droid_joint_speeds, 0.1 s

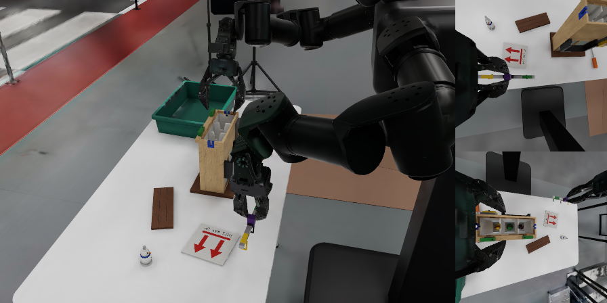R joints -64 -28 60 -105 7 66 82, 471 -23 226, -1 41 -91, 100 1 0, 79. L joints -58 93 -76 -133 14 31 -56, 298 318 139, 1 -24 -97, -100 5 -2, 18. Camera 152 1109 837, 21 -82 -54, -97 -25 0

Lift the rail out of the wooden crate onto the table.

[0.00, 0.00, 0.00, 0.00, 0.00, 0.00, 0.00, 0.14, 0.18, 0.02, -0.25, 0.62, 0.04, -0.56, 0.32, 0.94]
